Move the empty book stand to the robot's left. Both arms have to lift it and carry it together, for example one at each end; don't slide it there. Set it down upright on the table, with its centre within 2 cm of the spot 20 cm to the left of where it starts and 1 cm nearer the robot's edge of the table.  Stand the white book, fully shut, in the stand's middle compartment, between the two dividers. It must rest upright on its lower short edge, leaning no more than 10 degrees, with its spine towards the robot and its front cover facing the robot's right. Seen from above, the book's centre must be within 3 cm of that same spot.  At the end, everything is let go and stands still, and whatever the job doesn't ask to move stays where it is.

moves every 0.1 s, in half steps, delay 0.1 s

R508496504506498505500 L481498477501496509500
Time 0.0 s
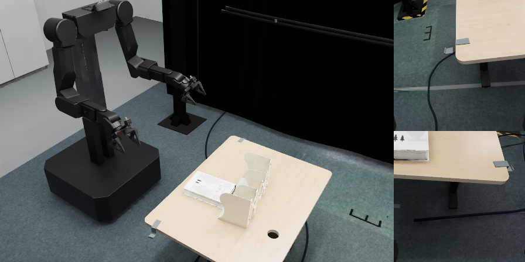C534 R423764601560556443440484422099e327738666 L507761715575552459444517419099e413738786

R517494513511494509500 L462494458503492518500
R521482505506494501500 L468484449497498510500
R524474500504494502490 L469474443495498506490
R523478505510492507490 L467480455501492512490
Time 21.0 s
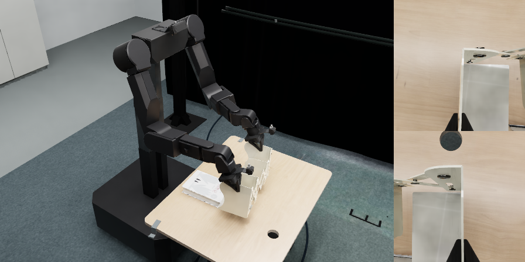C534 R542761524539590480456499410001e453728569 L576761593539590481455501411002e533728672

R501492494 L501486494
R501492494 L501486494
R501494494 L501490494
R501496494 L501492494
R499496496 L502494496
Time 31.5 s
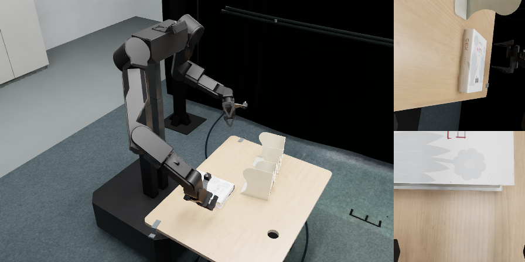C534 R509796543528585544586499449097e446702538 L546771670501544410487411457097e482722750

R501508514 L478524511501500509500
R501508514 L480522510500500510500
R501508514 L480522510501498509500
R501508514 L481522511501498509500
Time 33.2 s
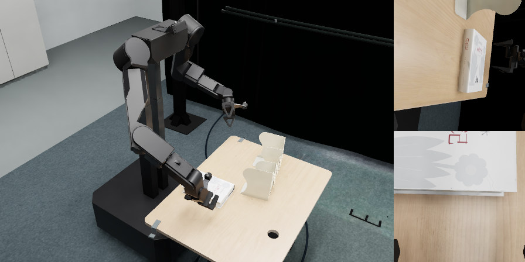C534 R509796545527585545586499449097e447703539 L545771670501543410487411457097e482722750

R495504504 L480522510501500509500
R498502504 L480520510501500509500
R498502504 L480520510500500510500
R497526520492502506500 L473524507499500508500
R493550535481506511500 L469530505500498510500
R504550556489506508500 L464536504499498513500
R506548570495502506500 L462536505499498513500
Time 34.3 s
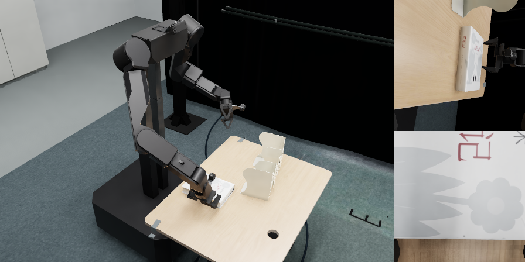C534 R512808555518593532588499452097e453709546 L541773669501540408488409460097e479723748

R555498556503466500500 L451542501499500513500
R564494562500462497500 L450544502499498513500
R554496565502460499500 L448544503499500513500
R544498557503460500500 L448544503499500513500
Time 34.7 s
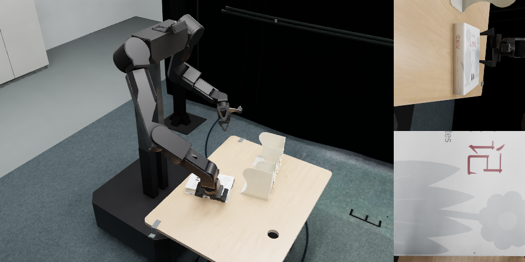C534 R521807564509593536597500476097e466707551 L537776667501538407489408463097e477724746

R536500553500462500500 L450542502499500513500
R530502552500464500500 L447542501499500513500
R520500565502476499500 L447542501499500513500
R512500575500486500500 L448542503499500513500
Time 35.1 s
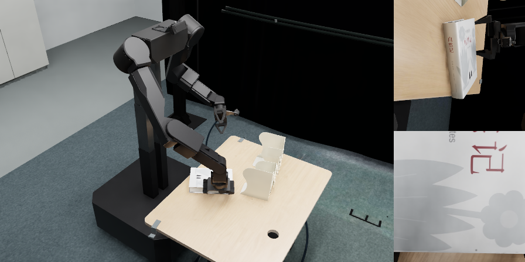C534 R526808572500594534600500498097e477706556 L533779665501535406490407465097e475725745

R506496590506492498500 L448542503499500513500
R503496606510496497500 L447542501499500513500
R501498628515496497500 L447542501499500513500
R499500632515496497500 L445540503499500513500
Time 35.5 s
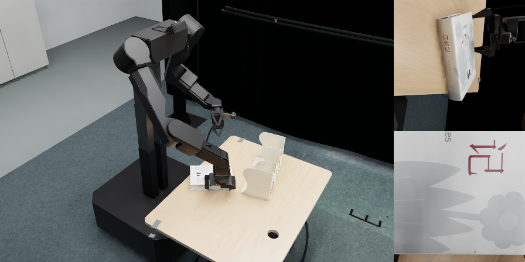C534 R527807580499595530600501500097e477708558 L529782664501533405491406467097e473725743

R499498629515496497500 L445542503501500512500
R497498626514496499500 L445540503499500513500
R496496624514496499500 L444540501499500513500
R497496623513498498500e483544544 L447540501499500513500
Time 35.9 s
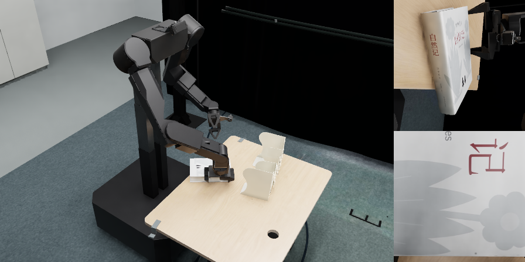C534 R527808595499595531600501501097e475713563 L524785663501531405492405469097e471726741

R493496616513498498500e480544544 L446538500499500513500
R495496612513498498500 L446538500499500513500
R496494587510498497500 L447536499499502513500
R496492567512498499500 L447538499499502513500
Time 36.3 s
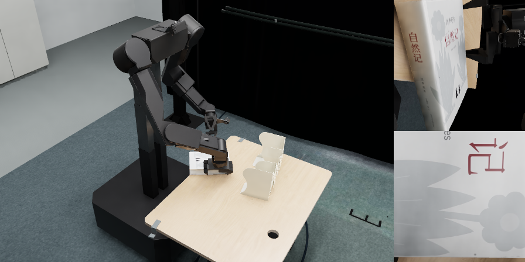C534 R527808608499595532600500501097e474718568 L520788662501529404494404471097e470727739

R496494550512500499500 L448536500498500511500
R498494541509500499500 L452536498498500511500
R493486510512504499500 L456532497501500512500
R490478483514508499500 L462528498500500510500
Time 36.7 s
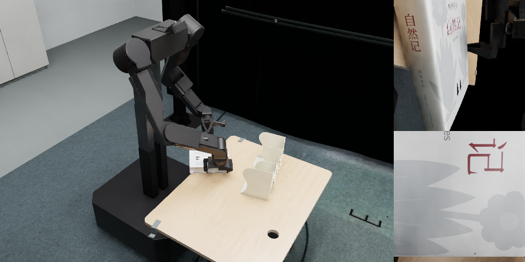C534 R526807610499594534600500501097e472719568 L515792661501527404496404473097e469727738

R492480469512508499500 L464522499499502508500
R487466455513512498500 L466524500500502510500
R485444459522516496500 L468522501501500509500
R490432455523516494500 L467522499500500510500
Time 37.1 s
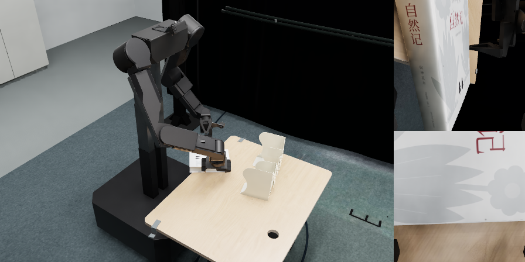C534 R524801605502589545600501494097e466718562 L514793660501526404496404474097e468728737

R487436458521514495500 L464520499500502510500
R492438471521514492500 L468520501501500509500
R491446474518512494500 L473516500500500507500
R486458481515508497500 L471516501500502507500
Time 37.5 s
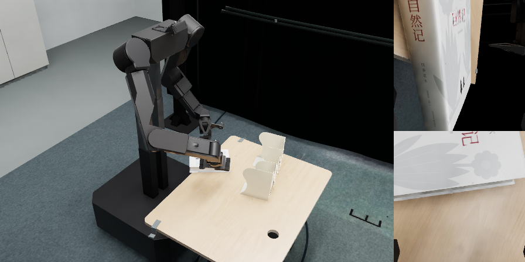C534 R523789597509583555599499485097e458715554 L513793660501526403496403474097e468728736

R486476491510506497500 L471518504501502509500
R488478494510506497500 L472518503501502509500
R485480496512506499500e479490481 L472516503501500509500
R484484492510506500500e480486480 L474516502501500509500
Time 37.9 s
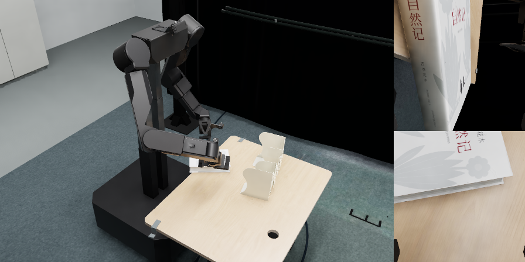C534 R523784596514577562598499480097e454714551 L512794660501526403496403474097e468728736

R481490484 L471516501500502507500
R491484487504502499500 L471516501500502507500
R496478491506502498500 L472518503501502509500
R496478488506504498500 L471516501501502509500
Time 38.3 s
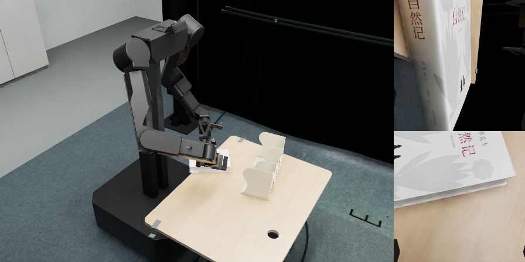C534 R519783595512576563598501479097e451713549 L512794660501526403496403474097e468728736

R499480486505504496500 L473516500500502507500
R501484487 L474514502500502507500
R500488493 L474516502501502509500
R501490494 L474516502501500509500
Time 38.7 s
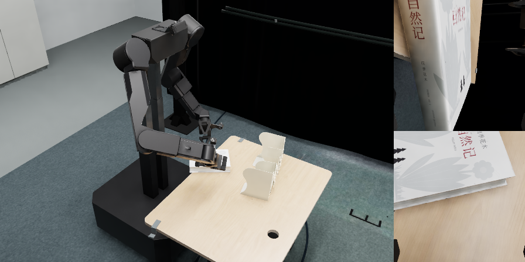C534 R519782594513575564598501478097e450712548 L512794660500526403496403474097e468728736

R501490494 L474514502500500507500
R500490493 L472514503500502507500
R501490494 L472516503501502509500
R501490494 L472516503501502509500
R501490494 L474514502500500507500
R501490494 L475514503500500507500
R501490494 L472516503501502509500
R501490494 L472516503501502509500
R500494493 L475516503501502509500
R499498496 L475514503500500507500
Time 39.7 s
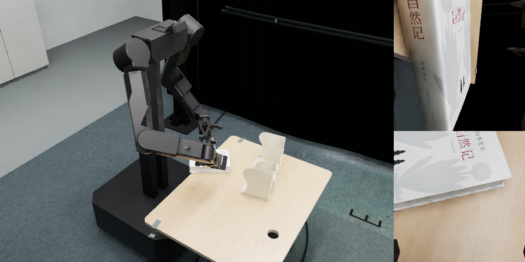C534 R519781594514575565598500478097e450712547 L512794660501525403496403475097e468729736

L475514503500500507500
L474516504501502509500
L474516504501502509500
R492496489509506496500 L475528479491500509500
R482494476520510493500 L472540454483498507500
R466502460523512494500 L472550434485498513500
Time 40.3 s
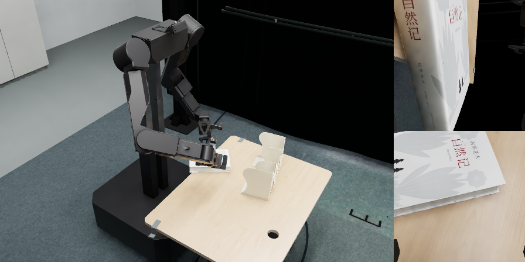C534 R520777593520567571597498474097e447711546 L513795656501519402494402481097e471731732

R463506455523514494500 L467550433490498514500
R465518471513508501500 L468538462495498511500
R460524475515508504500 L467532467501502512500
R463518482522510499500 L468524469503502510500
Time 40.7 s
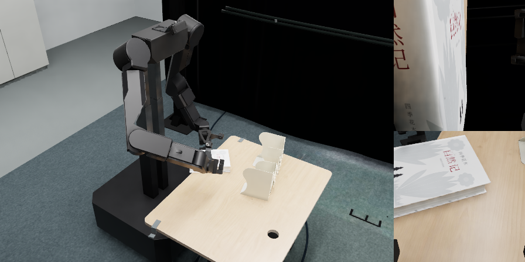C534 R518774586530553579594495467097e442707542 L512800645502513401496401487097e476736721

R459526473515510504500 L469518463501502509500
R457528474513510505500 L472514468500504507500
R466522480514508502500 L473514480500502507500
R467522485512506503500 L473516490501502509500
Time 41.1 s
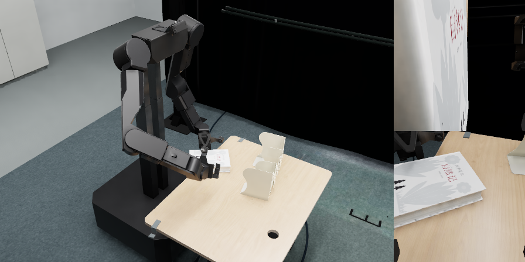C534 R514773581537541583592495461097e439706541 L512800639502513401496401487097e476737718

R470526485508506504500 L472514488501502509500
R471524487506506505500 L473512487500502507500
R470522489506504505500 L473510487499502506500e506502495
R470522489508506504500 L476510488499502506500e508502497
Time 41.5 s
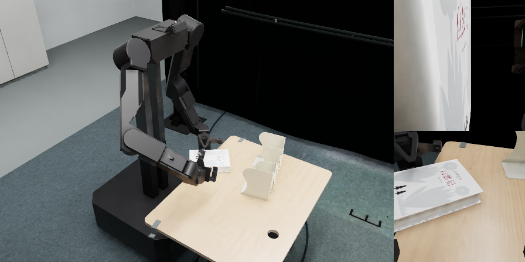C534 R512773578541535584591496458097e437706540 L511801638503514401498401486097e476738717

R471524491508504504500 L477508489499506506500
R474524494505504506500 L483510500502502506460
R479526498499502508500 L484510499502502506460
R481520501 L484506502501502504460
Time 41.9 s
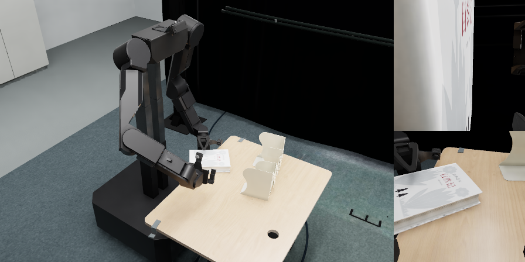C534 R511773577542532585590497456097e436706540 L510802636502515401500401485063e477738717

R482518503 L484504502500502503460
R482518503 L484502502498502501460
R482518503 L484502502498502501462
R485518503 L486502501497502502462
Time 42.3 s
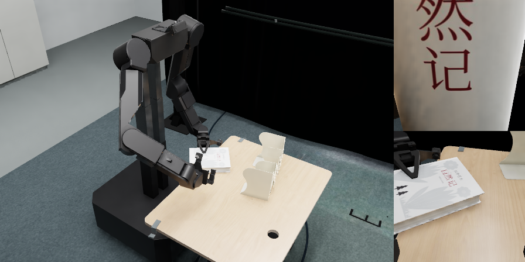C534 R510773577542532585590497456097e436706540 L510803636502515401500401485039e477738717

R485518503 L486502501497502502462
R487514502 L486502501
R491512501 L487502499
R490512503 L487502499
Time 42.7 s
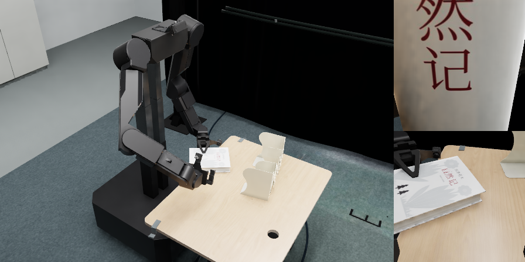C534 R510774577542532585590498456097e436706540 L510803636502515401500401485039e477738717

R491510501 L486502501
R488512501 L487502499
R488512501 L487502499
R491510501 L487502499
R490512503 L487502499
R490512503 L487502499
R490510503 L487500499
R490510503 L490500500
R491510501 L494500502
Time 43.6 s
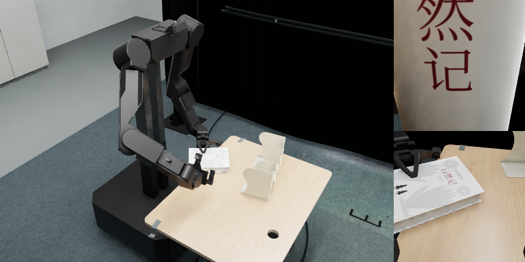C534 R510774577542533585590498456097e436706540 L509803636502514401500401486039e478738717

R491510501 L494500502
R491510501 L494500502
R491510501 L494500502
R491510501 L494500502
R491510501 L494500502
R491510501 L497500502
R491510501
R494508502
R496504501 L497500502
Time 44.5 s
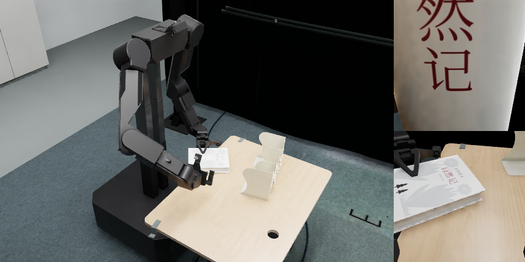C534 R509775577542533584590499456097e436706540 L509803636501514401500401486039e477738717

hold
hold
L498472501504498495490
L498446501506494491490
L500414500506492484490
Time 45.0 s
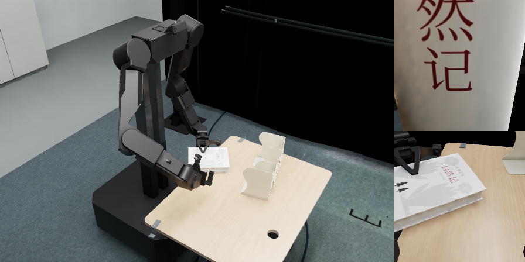C534 R508776577542533584590499456097e436706540 L507801638502519402501402481039e472736720

L509390486501492477490
L529382469497488468490
L542394465499484464490e454480508
L542426472504480465490e468486503
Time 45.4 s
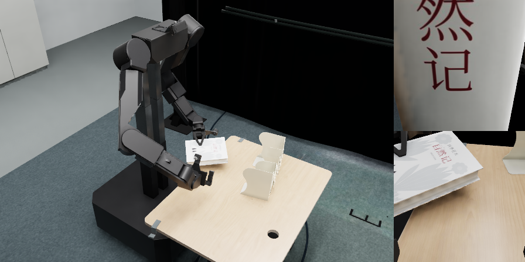C534 R508776577542533584590499456097e436707540 L508787637513525404490404473039e458730725

L531446478509484464490
L529458475511484467490
L533454471507480465490
L542448472506478464490e486496491
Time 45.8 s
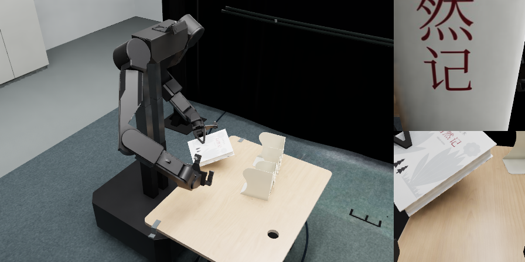C534 R508776577542533584590499456097e436707540 L511784634528532409472413460039e452728724

L542450477509478464490e494498499
L530450476512486462490
L530450476509484464490
L537448473506480464490e494502485
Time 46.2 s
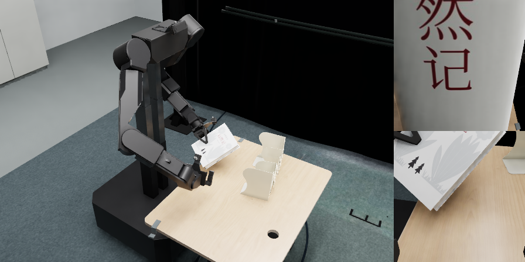C534 R508776577542533584590499456097e436707540 L516781633547534418460426446039e449727722

L538446470506478464490e506506491
L533446471509484461490
Re503500500 L526454479502492476490e516508498
L532454479502488476490e518510494
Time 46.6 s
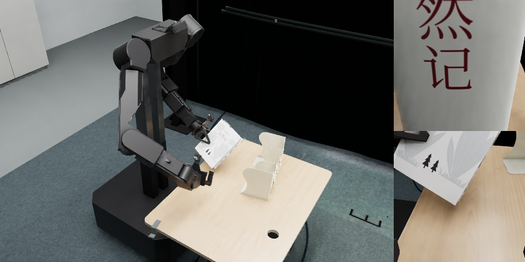C534 R508776577542533584590499456097e436706540 L520778630562532428456439434039e449728720

Re503500500 L526456479500494476490e526512501
L535450477500490473490
Re503500500 L534458485502492476490e527514500
Re503500500 L528462487495494486490e534512510
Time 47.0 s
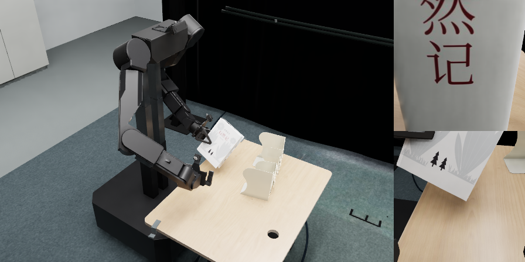C534 R508776577542533585590500456097e436706540 L522776629570530435454449427039e451729719

L527454476500496476490
Re503500500 L532458487501492477490e526512496
Re503500500 L527462486493494487490e531514502
L524464475501494477490
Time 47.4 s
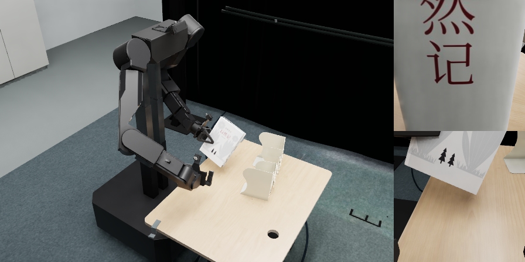C534 R508776577542533585590500456097e436706540 L523774627573526437453453426039e455731720

Re503500500 L529468486502492476490e531514492
Re503500500 L524474485496496488490e536514499
L521476478504496478490
Re501500502 L523480491505494479490e529514489
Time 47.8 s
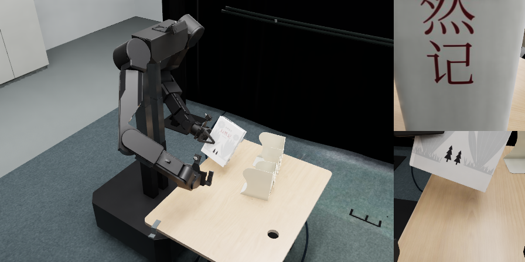C534 R508776577542533585590500456097e436706540 L525773626578521441450462422039e460733719

Re503500500 L521482488497496490490e535514497
Re501500502 L514474485496502491490e538510505
L527482486504492478490
Re501500502 L530482491504490478490e532514482
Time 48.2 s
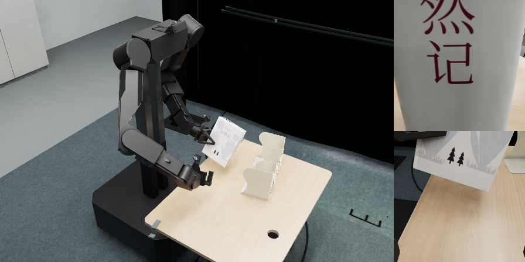C534 R508776577542533585590500456097e436706540 L527773626581519444452467419039e464735718

L531488478507488475490
Re503500500 L520482476502494479490e531514475
L528492477505490477490
L531492475510486466490
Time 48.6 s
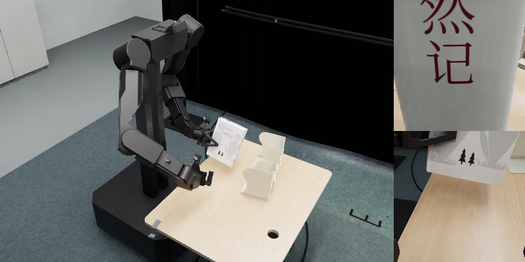C534 R508776577542533585590500456097e436706540 L530775624586512450454477414039e469737713

Re501500502 L528490477505488477490e528516457
L522492472506490481490
L524486478507490473490
L529490482509488474490
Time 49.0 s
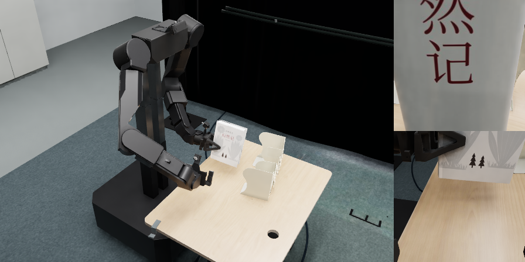C534 R508776577542533585590500456097e436706540 L533776622591503458459490410039e473739706

L522488476506490478490e529510455
L522484479506492478490e535510460
L515488479501498484490
L509490489499500488490
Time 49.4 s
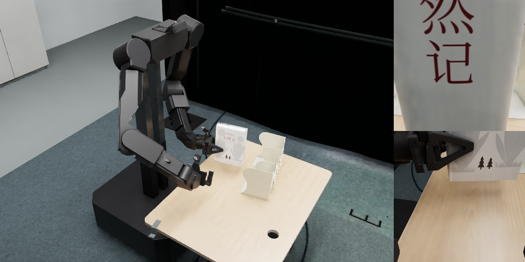C534 R508776577542533585590500456097e436706540 L536778621593496463462498407039e476740701

L504496495498498494490
L505490494497498492490
L509480491497498492490e516502491
L512476489497496492490e516502491
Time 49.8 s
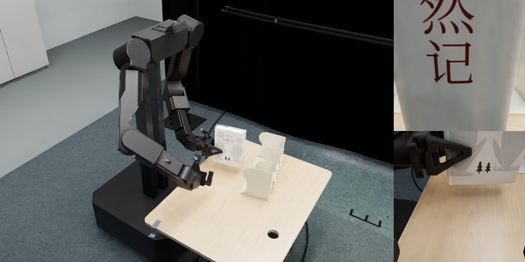C534 R508776577542533585590500456097e436706540 L534781621593498463463498407039e477741700

L514470485497500490490
L518468487496500488490
L516472488496500488490
L516472491496500488490
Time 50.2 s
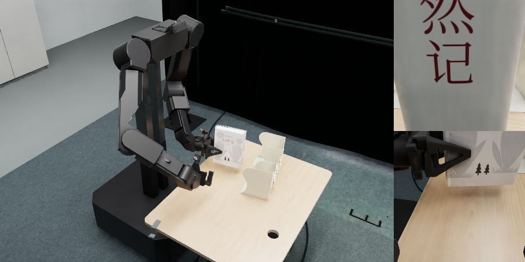C534 R508776577542533585590500456097e436706540 L534780621593498464464497407039e478741699

L517474493497500490490
L517476493497500490490
L516474491497500490490
L517474493497500490490
L515474494499500488490
L515474494499500488490
L514474492497500490490
L517474493497500490490
L517474493497500490490
L515474494497498490490
L544478483500498490490
L572482470500500490490
L574478469499500488490
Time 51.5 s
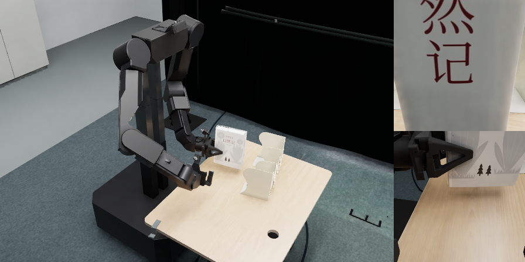C534 R508776577542533585590500456097e436706540 L537781618593499462462497407039e480741697

L577478474500498490490
L577490477503498493490
L586494473503498493490e576500465
L569482480500496490490e565498473
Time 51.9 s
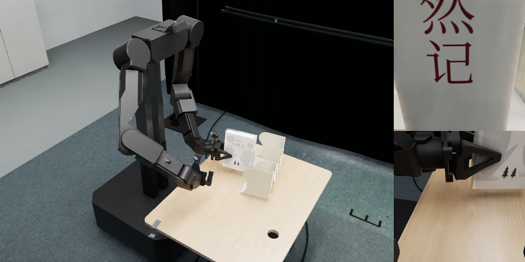C534 R508776577542533585590500456097e436706540 L550783613593501463463497407039e490742692

L569476475502500486490
L567482469502502489490
L583490465503500493490
L566478475500498490490
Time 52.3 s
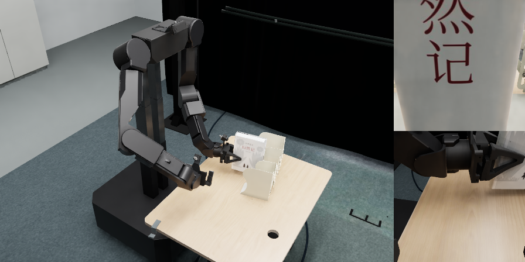C534 R508776577542533585590500456097e436706540 L560784609593501462462500407039e500741687

L565484478500498490490
L561496476500498493490
L560494477500496493490
L550490477499496491490
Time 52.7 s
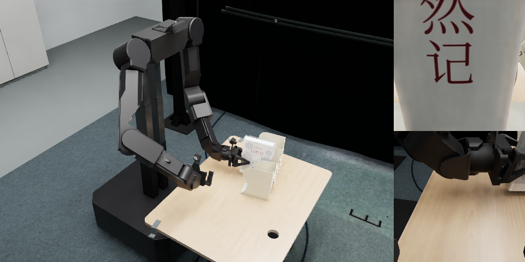C534 R508776577542533585590500456097e436706540 L571787607593501463463501407039e507739680

L536496474497500492490
L522496476e534484461
L515494487500498493490
L509490486500502490490
